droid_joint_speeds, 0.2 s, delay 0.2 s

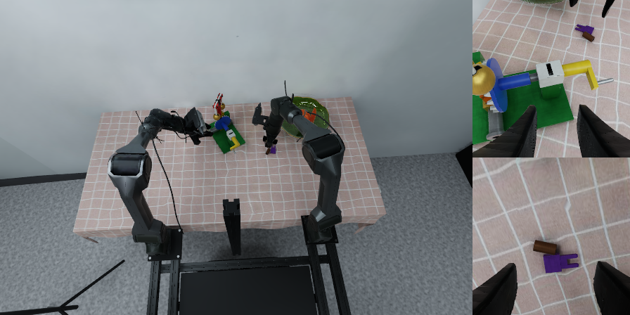R joints 16 112 -84 6 64 -57, 368 -162 90, -2 8 -100, 95 -32 -4, 59. L joints -5 109 -74 -63 60 106, 385 89 163, 16 -75 -64, -98 -21 0, 29. Camera -187 8 1011, 46 -2 -89, -8 -100 -2

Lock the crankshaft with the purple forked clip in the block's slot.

[-0.02, 0.01, 0.12, -0.11, -0.09, -0.16, 0.40, 0.00, 0.00, 0.00, 0.00, 0.00, 0.00, 0.70]
